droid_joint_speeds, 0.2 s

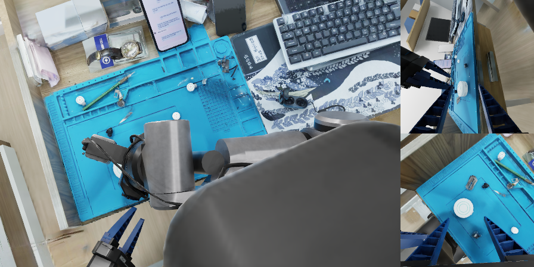R joints -35 -9 58 -103 163 -87 113, 273 105 66, 23 29 -93, 77 -64 -1, 72. L joints 23 55 -45 -99 -171 34 -23, 173 147 51, 61 -73 -32, -45 2 -89, 52. Camera 140 16 884, 17 -7 -98, -40 -92 0

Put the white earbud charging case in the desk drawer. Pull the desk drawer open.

[-0.24, 0.03, 0.19, 0.20, -0.15, 0.09, 0.20, 0.28, -0.58, -0.33, -0.33, 1.03, -0.58, 0.57, 0.43, 0.51]
